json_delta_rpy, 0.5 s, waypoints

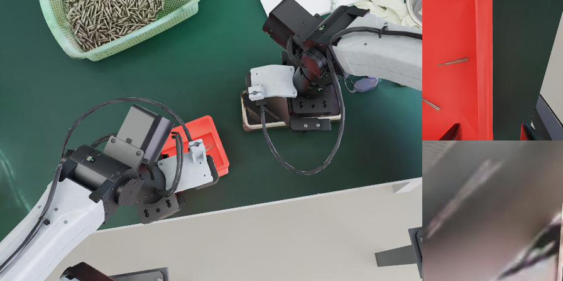R 283 -66 22, 0 21 -98, 100 -8 -2, 97. L 160 167 62, 7 -19 -98, -98 -21 -3, 35. Camera -3 20 839, 29 9 -95, -14 -98 -13

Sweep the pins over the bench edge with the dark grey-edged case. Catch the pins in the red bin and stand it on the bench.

{"right": {"position": {"x": 3.0, "y": 6.8, "z": 88.2}, "rotation": {"roll": 1.6, "pitch": -1.0, "yaw": 1.0}, "grip": 1.00}, "left": {"position": {"x": 4.3, "y": 7.5, "z": 103.7}, "rotation": {"roll": -9.2, "pitch": -1.1, "yaw": -0.1}, "grip": 1.00}}
